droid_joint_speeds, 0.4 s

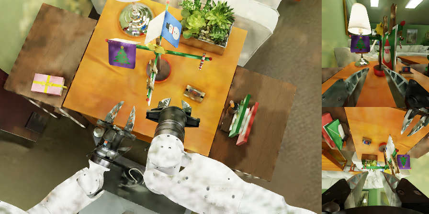R joints 24 -59 -30 -126 -39 6 64, 467 -6 352, 69 15 -71, -21 98 0, 40. L joints 108 -75 -64 -74 -3 -43 26, 426 157 124, 100 -3 7, -3 -100 0, 40. Camera 224 -60 1336, 20 9 -98, 39 -92 0

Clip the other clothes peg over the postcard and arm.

[-0.37, 0.15, 0.34, 0.00, -0.21, -0.21, 0.24, 0.64, 0.00, 0.00, 0.00, 0.00, 0.00, 0.00, 0.00, 0.63]
